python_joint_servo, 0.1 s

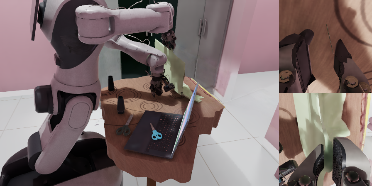R joints 8 -92 -8 -55 -19 -18 66, 555 71 307, 34 13 -93, 93 -17 32, 8. L joints 37 -98 -28 -39 65 -31 -68, 419 2 31, 1 1 -100, -97 -26 -1, 19. Camera -182 -1026 754, 37 78 -51, 90 -43 0
right.servo_j([0.144, -1.613, -0.139, -0.956, -0.329, -0.320, 1.160])
right.gripper.move(0.008)
left.servo_j([0.651, -1.713, -0.493, -0.684, 1.134, -0.537, -1.192])
left.gripper.move(0.019)

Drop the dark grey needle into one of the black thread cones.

right.gripper.move(0.000)
left.servo_j([0.664, -1.736, -0.528, -0.649, 1.125, -0.431, -1.196])
left.gripper.move(0.020)
